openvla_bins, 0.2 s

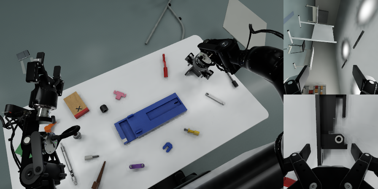R 280 -124 978, 7 16 98, 70 69 -16, 87. L -298 -114 614, -2 -95 32, -13 -31 -94, 87. Camera 847, 0 -45 -89

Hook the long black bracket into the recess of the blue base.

128 129 133 128 128 128 255 128 128 128 128 128 128 255
